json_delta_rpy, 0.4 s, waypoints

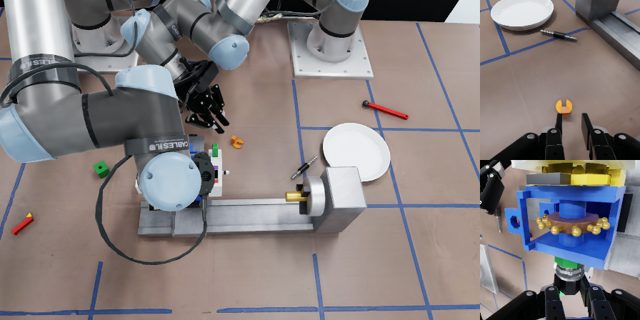R 535 -129 136, -47 -27 -84, 87 2 -49, 27. L 358 18 67, 32 60 -73, 88 -47 1, 25. Camera 869 17 792, -49 6 -87, 2 100 5

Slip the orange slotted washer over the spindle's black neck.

{"right": {"position": {"x": -1.0, "y": 2.0, "z": 0.3}, "rotation": {"roll": 0.3, "pitch": 0.1, "yaw": -0.1}, "grip": 0.00}, "left": {"position": {"x": -3.9, "y": -0.2, "z": -4.7}, "rotation": {"roll": 0.0, "pitch": 0.0, "yaw": 2.0}}}
